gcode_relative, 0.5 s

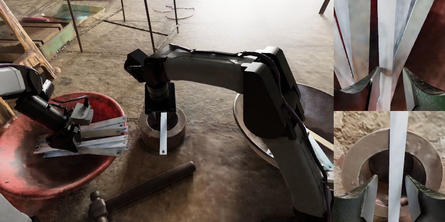R 372 8 91, 44 -5 -89, -8 -100 2, 44. L 290 280 79, -7 -53 -85, -100 6 4, 36. Camera -86 20 576, 70 -5 -72, -10 -99 -3

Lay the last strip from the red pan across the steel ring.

T1 G91 G1 X0.4 Y-0.3 Z0.2 A0.0 B0.0 C0.0 S44.9
T2 G91 G1 X0.1 Y-0.3 Z0.7 A0.1 B-0.1 C0.0 S36.7
